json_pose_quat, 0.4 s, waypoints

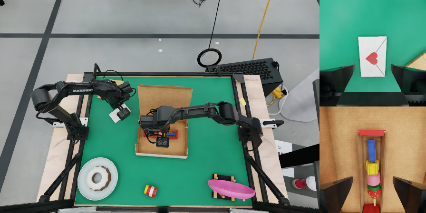R -11 -2 58, 0 0 -100, -100 6 0, 67. L 119 251 50, 0 0 -100, 76 64 0, 77. Camera -284 9 1012, 40 1 -91, 1 -100 -1
{"right": {"position": [-0.011, -0.002, 0.058], "rotation": [0.001, -0.686, 0.728, -0.001], "gripper": 0.067}, "left": {"position": [0.119, 0.251, 0.050], "rotation": [0.001, -0.422, -0.907, 0.000], "gripper": 0.077}}

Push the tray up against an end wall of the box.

{"right": {"position": [-0.011, -0.002, 0.059], "gripper": 0.068}, "left": {"position": [0.119, 0.251, 0.048], "rotation": [0.001, -0.418, -0.909, 0.000]}}
